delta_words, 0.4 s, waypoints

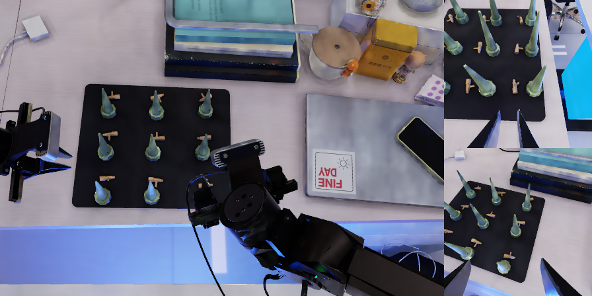R 85 683 235, -27 62 74, 94 0 34, 70. L -190 759 277, 76 65 4, 5 0 -100, 17. Camera 849, 10 92 38, 99 -11 0

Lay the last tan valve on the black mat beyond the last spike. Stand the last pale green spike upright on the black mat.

R right 0 tipaway 0 open 1 L left 14 up 3 near 3 tipaway 0 open 38
